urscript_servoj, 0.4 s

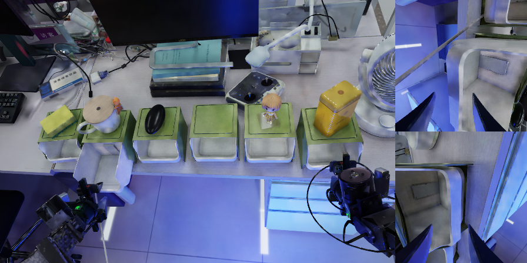R joints 21 79 29 12 15 102, 352 -207 77, 78 4 -62, -62 -4 -78, 43. L joints 47 84 29 7 35 -57, 288 465 53, 77 0 -63, 63 3 77, 50. Camera 13 7 852, 51 19 -84, 8 -98 -17
servoj([0.3646, 1.3809, 0.5136, 0.2085, 0.2539, 1.7799]) # right
rq_move(129) # right
servoj([0.8273, 1.4700, 0.5066, 0.1141, 0.6130, -1.0006]) # left
rq_move(110) # left

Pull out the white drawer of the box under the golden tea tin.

servoj([0.3298, 1.5194, 0.5378, 0.3168, 0.2181, 1.7517]) # right
rq_move(161) # right
servoj([0.8969, 1.3726, 0.5099, -0.0220, 0.6664, -0.9314]) # left
rq_move(93) # left
